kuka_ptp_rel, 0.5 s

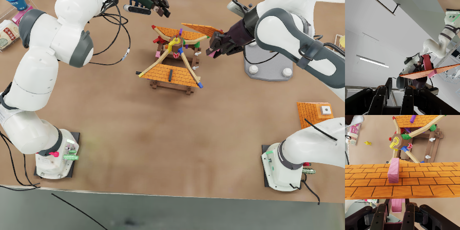R joints 23 -34 16 -137 43 119 15, 279 -134 424, -3 57 -82, 10 -82 -57, 30. L joints -48 43 38 -78 -105 44 -102, 409 49 468, -80 -58 14, 40 -71 -58, 26. Camera -262 -6 1205, 35 0 -94, 5 -100 2

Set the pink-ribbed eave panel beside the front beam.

R: PTP_REL {A1 3.46, A2 17.12, A3 6.88, A4 14.75, A5 -1.71, A6 6.09, A7 -7.65}
R: GRIP(0.0)
L: GRIP(26.7)
